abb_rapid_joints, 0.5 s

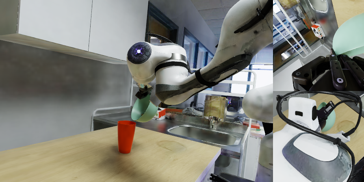R joints -56 -55 77 -142 -22 133 43, 483 16 270, 36 -86 -36, 39 49 -78, 7. Camera 81 736 307, 55 -84 -4, -83 -55 8
MoveAbsJ [-56.2,-55.1,77.3,-142.4,-22.3,132.6,42.6], vmax, fine, tool0;
g_MoveTo 6.5;

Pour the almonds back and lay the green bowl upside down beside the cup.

MoveAbsJ [-67.5,-56.7,89.4,-129.2,-27.2,122.3,34.9], vmax, fine, tool0;
g_MoveTo 0.0;
